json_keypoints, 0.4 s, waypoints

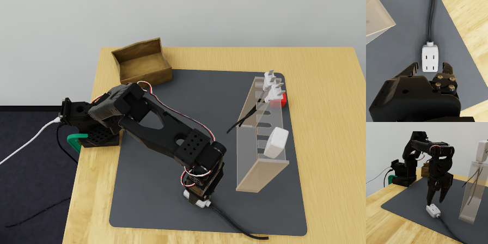R 194 -173 52, 0 0 -100, -65 -76 0, 36. Camera 151 -293 578, 3 45 -89, 100 -7 0
{"arm": {"points": [193.8, -172.9, 171.8, 212.5, -151.9, 51.8, 175.7, -194.8, 51.8]}}

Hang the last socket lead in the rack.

{"arm": {"points": [193.7, -174.1, 135.1, 211.2, -151.3, 15.0, 173.6, -195.0, 15.1]}}
